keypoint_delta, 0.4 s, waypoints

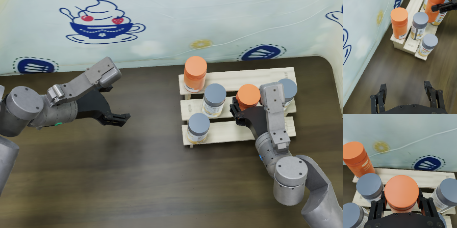R 177 971 379, -19 50 85, 98 1 21, 52. L -119 906 347, 57 74 36, 53 0 -85, 72. Camera 1177, 0 94 33, 100 0 0

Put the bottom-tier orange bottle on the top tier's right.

R521485551518500505496499497 L500500500502500496497500504
